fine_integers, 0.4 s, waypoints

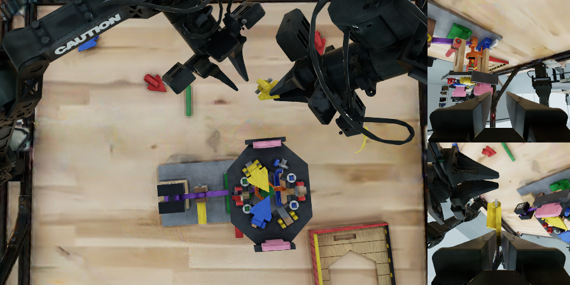R 105 -80 297, -17 73 -66, -61 -61 -51, 5. L 142 -23 209, -62 -56 -56, 68 -73 -2, 20. Camera 3 -4 870, 5 3 -100, 0 -100 -3
10519,-8005,29689,-22526,6824,5300,549,14188,-2313,20918,23384,9288,-12551,1950

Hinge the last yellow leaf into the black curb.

10553,-7943,31143,-22564,6811,5300,0,14210,-2311,20940,23377,9305,-12563,1996
